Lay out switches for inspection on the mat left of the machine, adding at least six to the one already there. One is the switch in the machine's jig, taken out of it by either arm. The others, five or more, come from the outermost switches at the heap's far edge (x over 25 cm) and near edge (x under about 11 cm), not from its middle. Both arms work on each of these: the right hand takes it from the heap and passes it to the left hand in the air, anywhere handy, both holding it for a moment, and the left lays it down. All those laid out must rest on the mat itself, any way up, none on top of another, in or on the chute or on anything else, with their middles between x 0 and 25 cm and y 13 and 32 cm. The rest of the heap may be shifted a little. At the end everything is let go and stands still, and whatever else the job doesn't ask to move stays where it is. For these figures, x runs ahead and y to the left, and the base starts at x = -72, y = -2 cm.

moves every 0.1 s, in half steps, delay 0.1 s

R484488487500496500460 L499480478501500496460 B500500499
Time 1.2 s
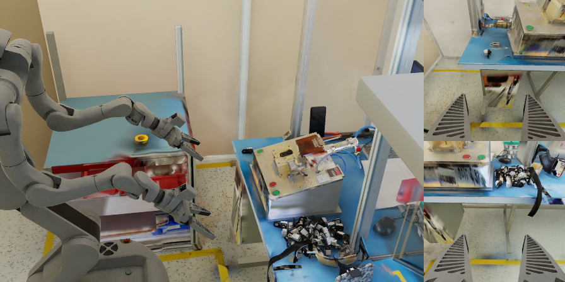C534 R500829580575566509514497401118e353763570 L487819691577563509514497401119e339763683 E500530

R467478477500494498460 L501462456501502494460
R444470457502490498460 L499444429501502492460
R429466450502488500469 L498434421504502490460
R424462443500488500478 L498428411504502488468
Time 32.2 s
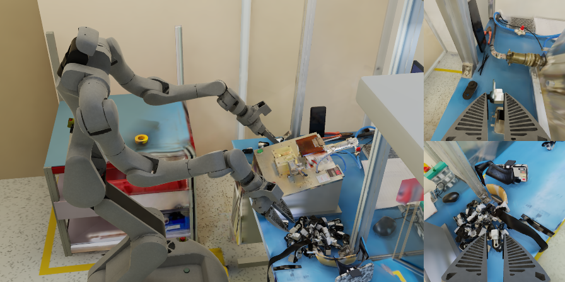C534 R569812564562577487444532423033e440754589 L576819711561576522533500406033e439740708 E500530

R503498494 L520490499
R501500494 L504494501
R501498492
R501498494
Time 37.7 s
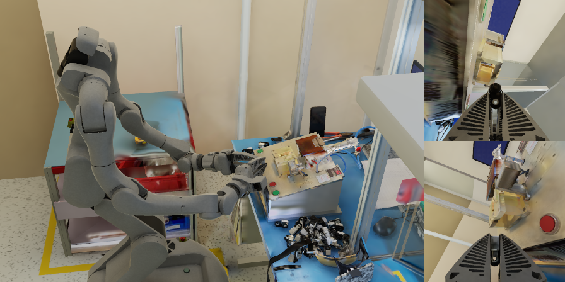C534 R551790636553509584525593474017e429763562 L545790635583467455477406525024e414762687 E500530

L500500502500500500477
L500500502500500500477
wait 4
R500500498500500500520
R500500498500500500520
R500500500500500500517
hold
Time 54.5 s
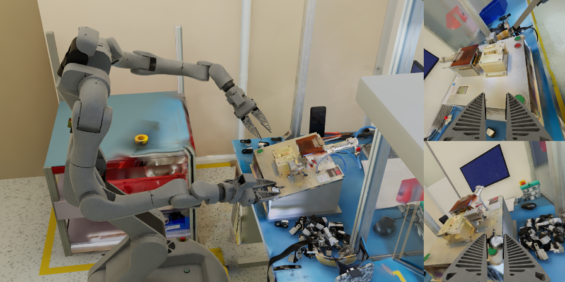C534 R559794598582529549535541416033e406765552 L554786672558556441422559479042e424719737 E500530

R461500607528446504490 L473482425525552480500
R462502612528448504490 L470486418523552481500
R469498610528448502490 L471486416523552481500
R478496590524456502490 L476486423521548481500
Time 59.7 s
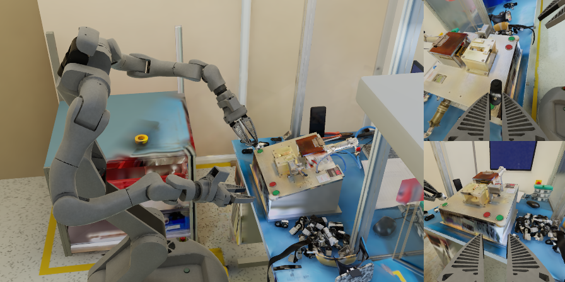C534 R534798590577545545551500414050e387755530 L542790667555570455418534453023e419723736 E500530

R498504500 L481526560486442526490
L481544560483442528490
L482554560483444528490
L488586553486454524490
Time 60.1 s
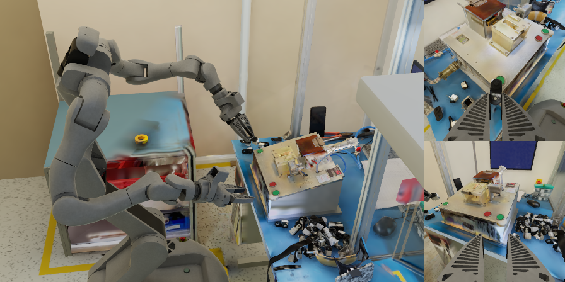C534 R534798590576546545551500414050e387755530 L540797683557577473445512417023e417732732 E500530

L495610544487462518490
L497606534492474513490
L496590526494482509490
L502546514497492504490
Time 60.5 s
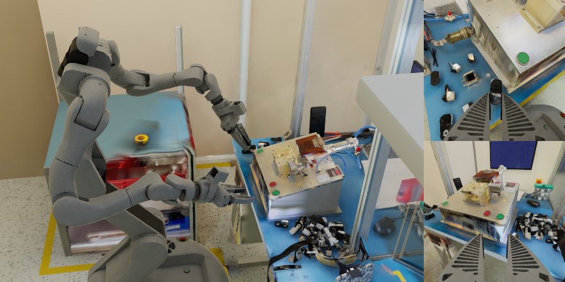C534 R534798590576546545551500414050e387755530 L540814690554581479461502408023e417739726 E500530

L499516504
hold
hold
hold
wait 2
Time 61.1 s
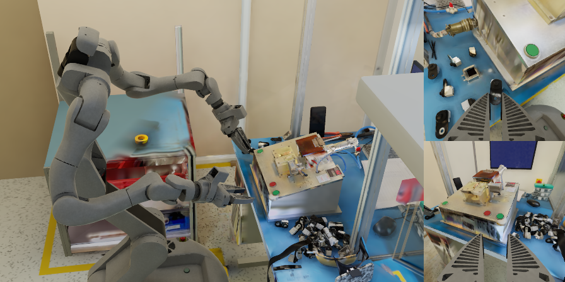C534 R533798590576546545551500414050e387755530 L540818691554582480463501407023e417741724 E500530

L506526501
L512552502
L510554502
L510540504
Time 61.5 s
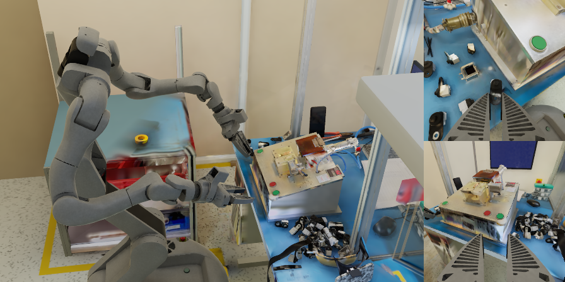C534 R533799590576546545551500414050e387755530 L541825691554582479463501407023e417742723 E500530

L506518503500498498522
L502504502500498500522
L500500500500500500519
hold
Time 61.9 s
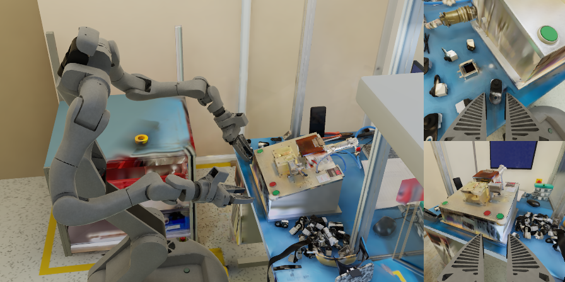C534 R533799590576546545551500414050e387755530 L542828691554581480464501407040e418743722 E500530

hold
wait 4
L491480503
L485460506
L467432507
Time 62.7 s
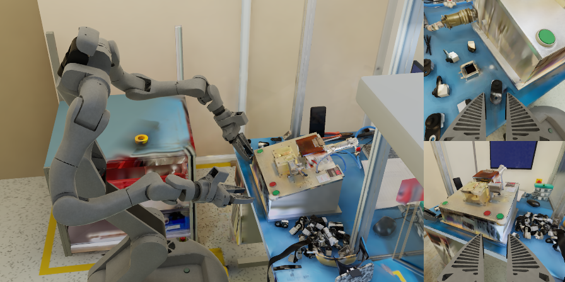C534 R533798590576546545551499414050e387755530 L542825692555581480464502407042e417742723 E500530

L451416504
L426422494
L407434485
L412454482
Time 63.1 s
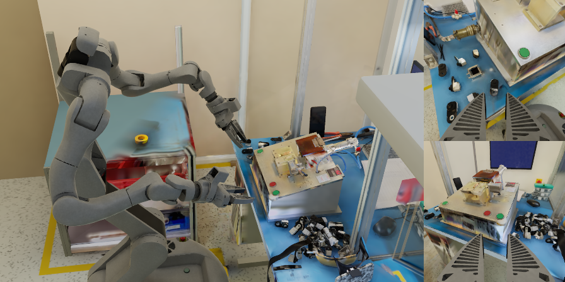C534 R533798590576546545551499414050e387755530 L529806691556580479464501407042e408739729 E500530

L427466491
L459482506e473458532
L482498509e490480515
L495500503
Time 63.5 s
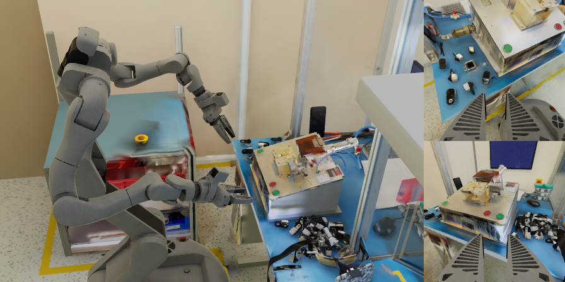C534 R533798590576546545551499414050e387755530 L520802690555581480464501407042e401733734 E500530

L496500497
L499500496
L499498496
hold
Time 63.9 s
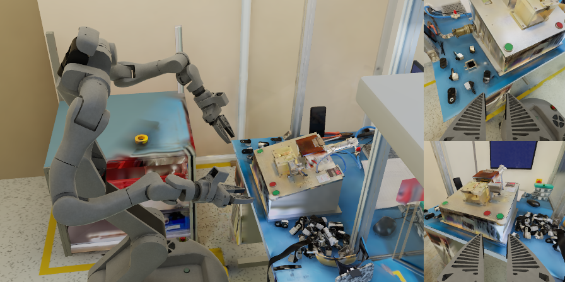C534 R533798590576546545551499414050e387755530 L520802691554581480464501407042e401733735 E500530

hold
hold
hold
hold
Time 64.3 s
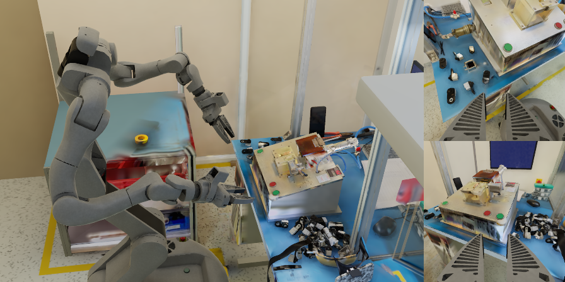C534 R533798590576546545551499414050e387755530 L520802690554581480464501407042e401733735 E500530

hold
hold
hold
hold
